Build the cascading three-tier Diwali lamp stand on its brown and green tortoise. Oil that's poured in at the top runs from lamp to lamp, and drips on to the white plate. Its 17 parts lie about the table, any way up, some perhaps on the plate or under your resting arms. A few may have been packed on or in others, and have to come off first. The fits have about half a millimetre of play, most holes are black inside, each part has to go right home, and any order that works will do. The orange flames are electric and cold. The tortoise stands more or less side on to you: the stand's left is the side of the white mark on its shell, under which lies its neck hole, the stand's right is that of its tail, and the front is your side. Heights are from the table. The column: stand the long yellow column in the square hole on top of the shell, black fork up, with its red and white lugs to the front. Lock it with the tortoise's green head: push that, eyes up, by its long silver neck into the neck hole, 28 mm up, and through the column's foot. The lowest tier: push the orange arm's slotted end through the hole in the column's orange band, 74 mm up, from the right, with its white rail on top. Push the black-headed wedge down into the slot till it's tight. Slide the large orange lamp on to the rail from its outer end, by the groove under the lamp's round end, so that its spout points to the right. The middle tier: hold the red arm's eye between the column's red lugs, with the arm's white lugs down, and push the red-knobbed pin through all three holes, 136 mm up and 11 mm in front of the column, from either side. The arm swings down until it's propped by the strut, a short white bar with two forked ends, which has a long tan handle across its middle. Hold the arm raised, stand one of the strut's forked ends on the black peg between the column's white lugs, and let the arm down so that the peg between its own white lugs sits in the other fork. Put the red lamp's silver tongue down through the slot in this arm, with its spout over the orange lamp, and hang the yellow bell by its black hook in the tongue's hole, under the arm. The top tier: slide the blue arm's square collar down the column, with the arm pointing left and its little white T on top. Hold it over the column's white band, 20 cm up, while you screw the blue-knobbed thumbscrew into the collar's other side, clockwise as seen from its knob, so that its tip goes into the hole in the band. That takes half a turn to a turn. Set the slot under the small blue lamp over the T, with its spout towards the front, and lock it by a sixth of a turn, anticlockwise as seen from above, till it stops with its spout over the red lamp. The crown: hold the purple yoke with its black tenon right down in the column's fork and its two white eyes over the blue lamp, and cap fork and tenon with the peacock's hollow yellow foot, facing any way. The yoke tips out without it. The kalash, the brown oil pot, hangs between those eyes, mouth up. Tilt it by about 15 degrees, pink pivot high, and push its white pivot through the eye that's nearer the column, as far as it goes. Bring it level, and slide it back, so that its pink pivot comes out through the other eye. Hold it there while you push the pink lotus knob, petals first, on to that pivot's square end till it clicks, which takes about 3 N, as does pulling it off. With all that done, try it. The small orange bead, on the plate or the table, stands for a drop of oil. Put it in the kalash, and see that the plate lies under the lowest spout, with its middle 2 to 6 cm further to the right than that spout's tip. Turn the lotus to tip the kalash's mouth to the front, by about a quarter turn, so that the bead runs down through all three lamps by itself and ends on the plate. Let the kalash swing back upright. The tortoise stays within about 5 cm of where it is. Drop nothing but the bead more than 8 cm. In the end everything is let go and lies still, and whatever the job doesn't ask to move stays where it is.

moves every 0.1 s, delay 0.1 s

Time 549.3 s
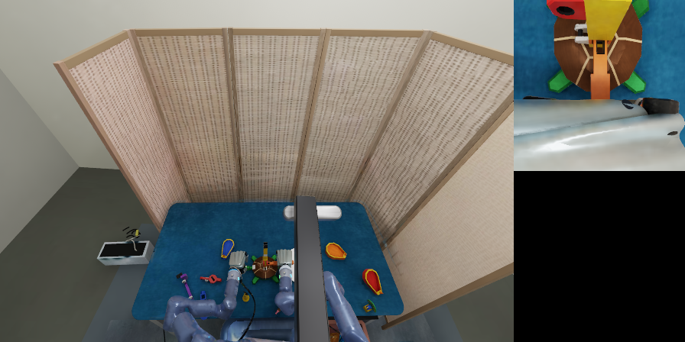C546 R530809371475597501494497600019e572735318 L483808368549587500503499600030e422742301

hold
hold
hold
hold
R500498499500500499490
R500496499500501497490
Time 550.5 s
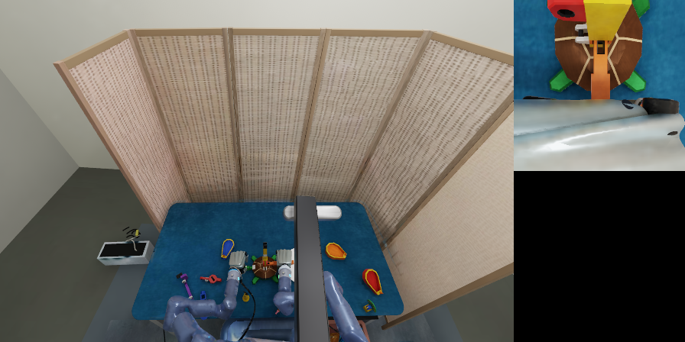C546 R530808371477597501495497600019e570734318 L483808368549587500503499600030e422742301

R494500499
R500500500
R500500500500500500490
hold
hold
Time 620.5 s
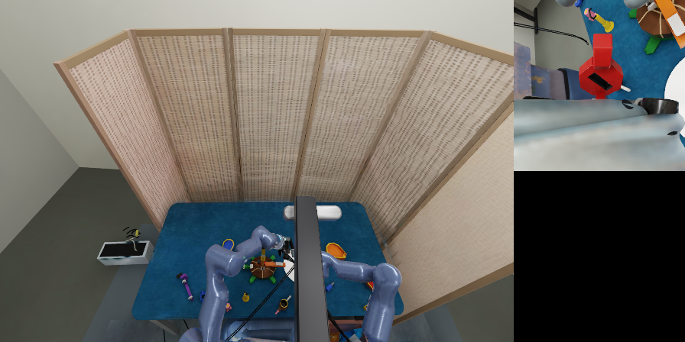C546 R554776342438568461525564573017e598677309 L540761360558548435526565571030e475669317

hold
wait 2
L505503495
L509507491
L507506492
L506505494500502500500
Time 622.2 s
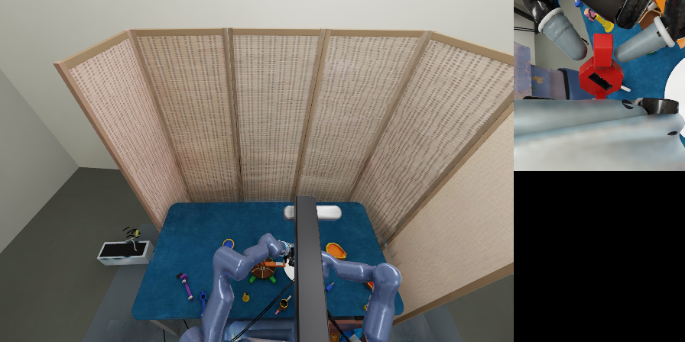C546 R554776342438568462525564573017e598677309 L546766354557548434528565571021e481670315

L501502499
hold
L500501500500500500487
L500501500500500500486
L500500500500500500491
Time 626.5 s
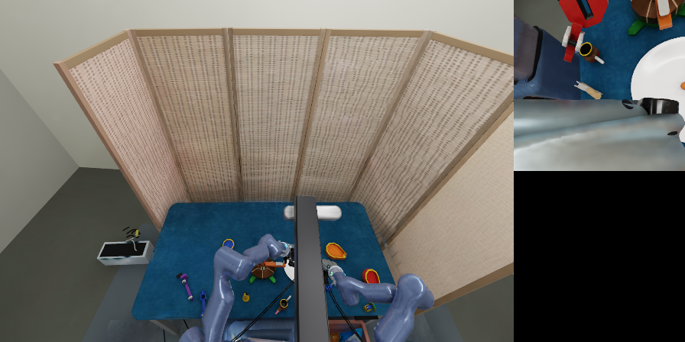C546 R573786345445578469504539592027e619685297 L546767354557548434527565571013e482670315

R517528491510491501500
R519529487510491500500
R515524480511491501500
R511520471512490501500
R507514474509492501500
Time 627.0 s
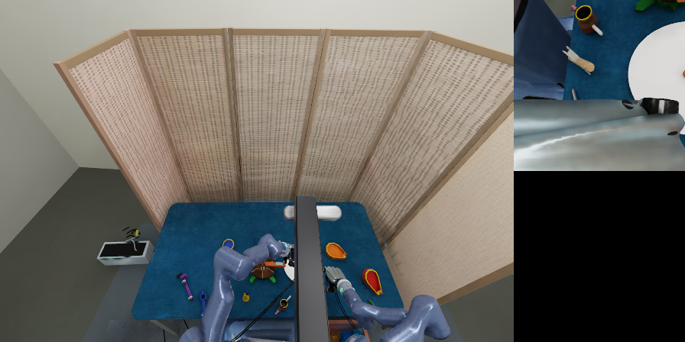C546 R582799339448582477489521597027e634705283 L546767354557548434527565571013e482670315

R506513476511490501500
R507515476514488501500
R510521475513488500500
R510521482511489499500
R509519487509490498500
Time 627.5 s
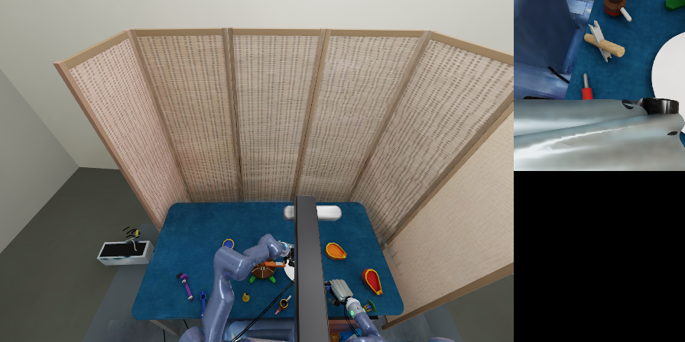C546 R587806329448585486474500597027e639718259 L546767354557548434527565571013e482670315

R505512493506493499500
R502510495505496499500
R500509496504497500500
R500509496502497500500
R500508498502498500500
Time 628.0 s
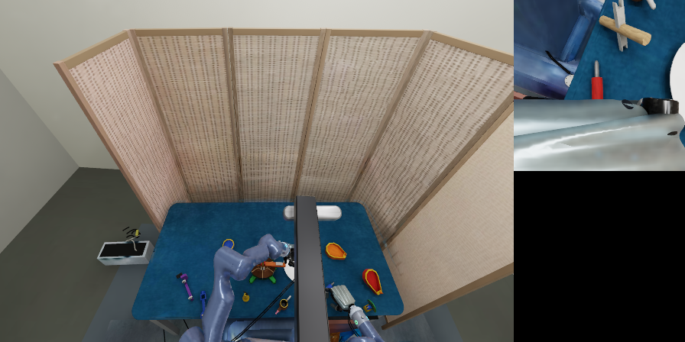C546 R589813325451586489465492593027e638724256 L546767354557548434527565571013e482670315

R499507498502498500500
R499507497502498500500
R500506498503498501500
R499504499
R499502499
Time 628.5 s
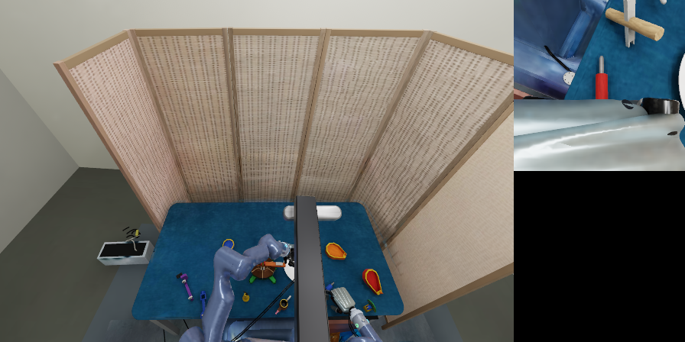C546 R590816324450586491463488592027e637728256 L546767354557548434527565571013e482670315

hold
hold
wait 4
R496506500
R492512499
R490515498
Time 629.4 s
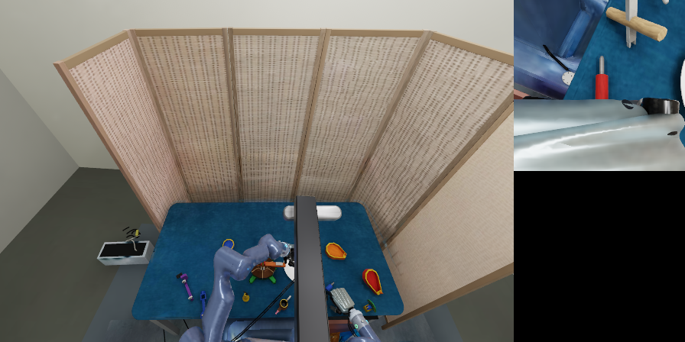C546 R588818324450586491462487592027e636730257 L546767354557548434527565571013e482670315

R491515498
R494512498
R495509499
R498506500500500499494
R499504501500500499494
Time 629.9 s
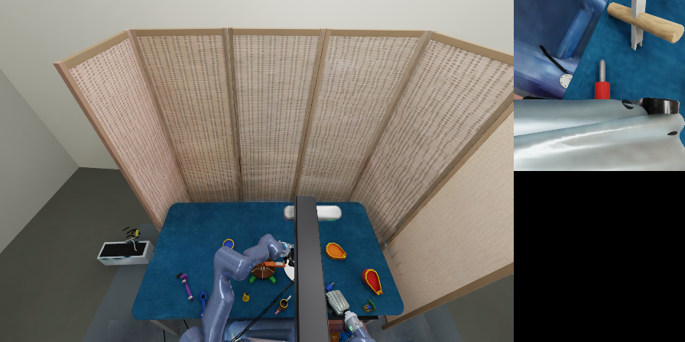C546 R585824323450586491462487592026e634736257 L546767354557548434527565571013e482670315

R500504502500500500494
R499504502
R499504501499500499482
R500503499499500499484
R500501498499500500489
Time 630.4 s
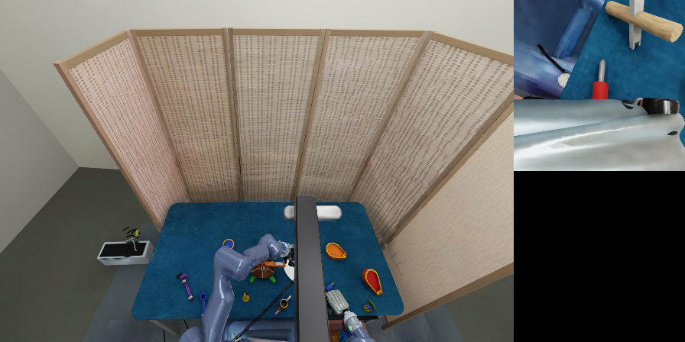C546 R584824324450586492462486592015e633737257 L546767354557548434527565571013e482670315

R501502497499500500489
R501502498499500500489
R501502498
R500502498
R500496498
R500491498
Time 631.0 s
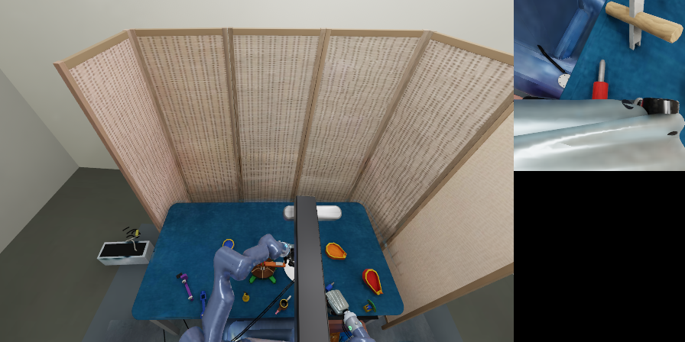C546 R584824324450586492462486592015e633737258 L546767354557548434527565571013e482670315

R501483500
R502478501
R502485501
R501495501
hold
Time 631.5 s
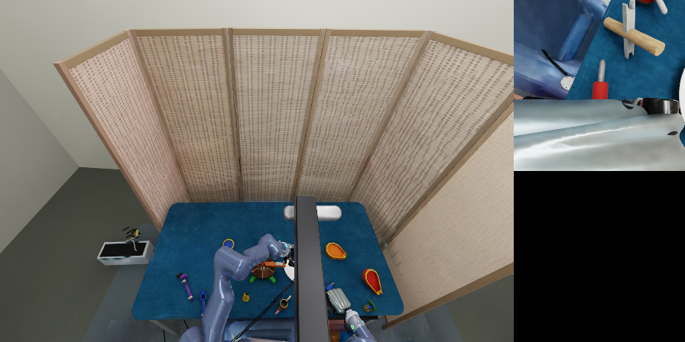C546 R584817324450586491462487592015e636731257 L546767354557548434527565571013e482670315

hold
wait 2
L500480500
L500460500
L502447502
L502448501
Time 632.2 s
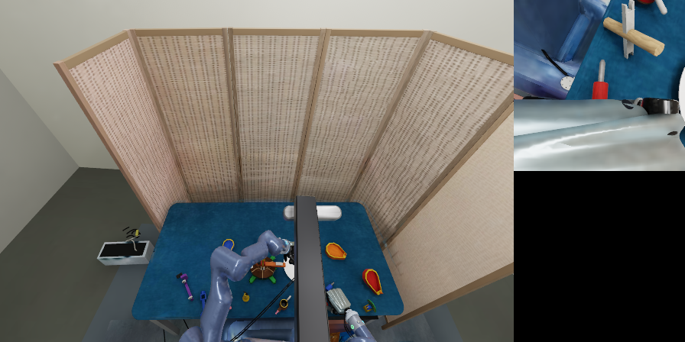C546 R584817324450586491462487592015e636731257 L546760353557548434527565571013e480666313

L501469500
L501489500
hold
hold
L499502498499499500491e500500501
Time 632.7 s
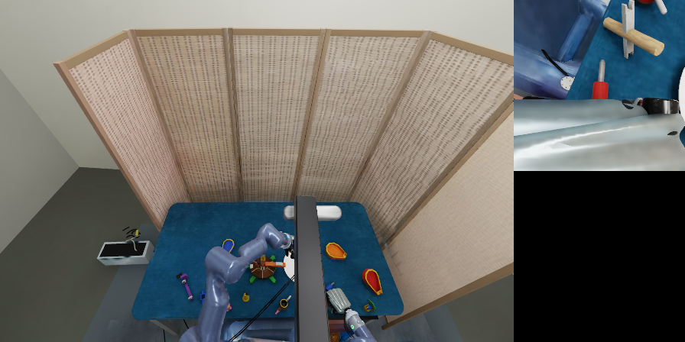C546 R584817324450586491462487592015e636731257 L546747354558548434527565571013e477662311

L496508496495496499491e497503504
L491516493489493498491e493507509
L486523489483488496491e488511513
L483529483478483495491e484514516
L482531480473480493491e480517518
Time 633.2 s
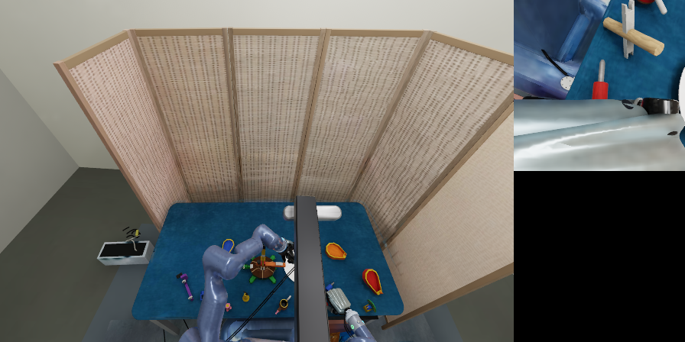C546 R584817324450586491462487592015e636731257 L542754350568534435522575562013e473665314

L482530478470477492491e476521520
L482528477466472491491e471524520
L483525475463469490491e466527518
L485521477461466490491e463530516
L487517480459464490491e460533512
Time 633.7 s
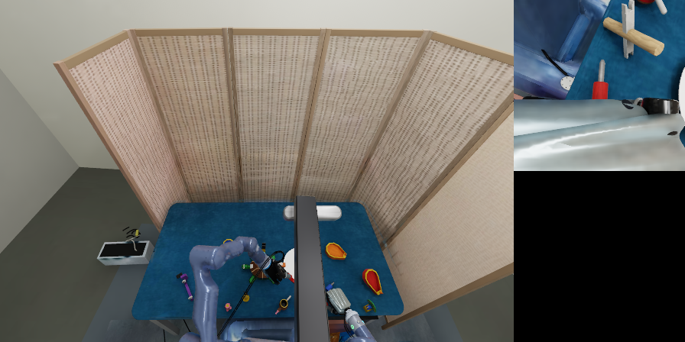C546 R584817324450586491462487592015e636731257 L534767338594490468516597519013e459676323

L488512484458462489491e457535508
L487509488457460488491e455536503
L486506494456460488491e454537497
L484506500455459489491e455537492
L483505502456461489491e456536486
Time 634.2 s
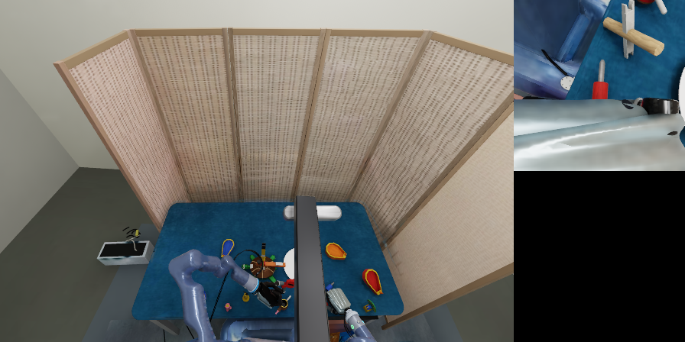C546 R584817324450586491462487592015e636731257 L527773332584477549542584466013e438694325

L481506505457462488491e458535482
L479508506459463488491e461534477
L477509505459465488491e465531474
L477509504461467488491e468528472
L477509503465470488491e473525471
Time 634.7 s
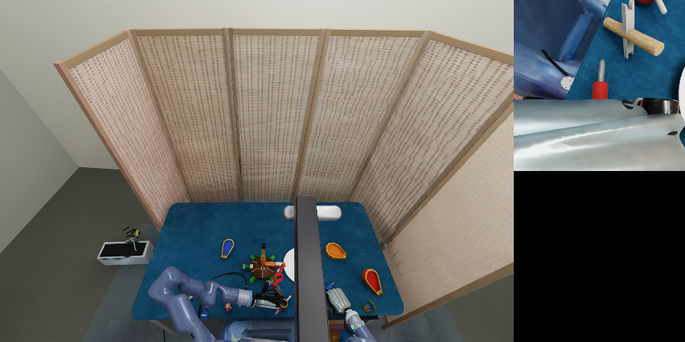C546 R584817324450586491462487592015e636731257 L517776334534521592583539460013e418710314

L479510501468473489491e477523471
L481509500472477490491e481520472
L484508498476480490491e485516475
L487507497482484492491e489513480
L492505497486489494491e493509485
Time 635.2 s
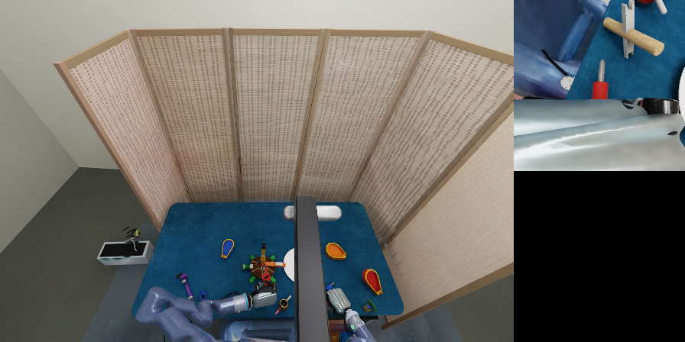C546 R584817324450586491462487592015e636731257 L508780334505561579599508487013e408720302

L495503498492494496491e496505491
L498500499497497498491e498502496
hold
hold
hold
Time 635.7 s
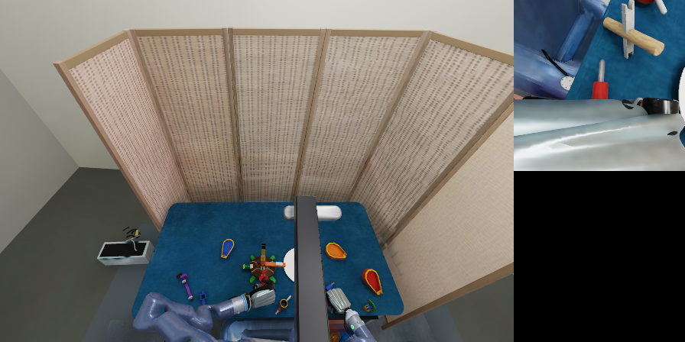C546 R584817324450586491462487592015e636731257 L506781334502569573600502495013e407722298

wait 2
L500500503
L500500505
L500501507
L500500508
L500500507
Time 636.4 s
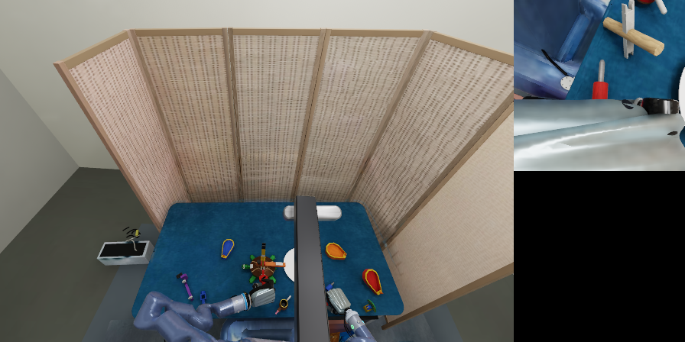C546 R584817324450586491462487592015e636731257 L506781335502569572600502495013e407722299

L500499504
L500499502
hold
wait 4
R490482512495502499490
R480464524490504498490
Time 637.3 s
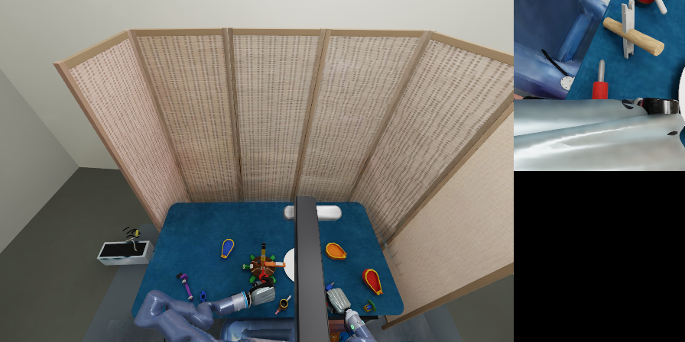C546 R584816324451587490462489592015e636729259 L506781336502569572600502495013e408721300

R469457532487506501490
R467465530485508501490
R467474527486507502490
R468478527487507501490
R470482525488506500490
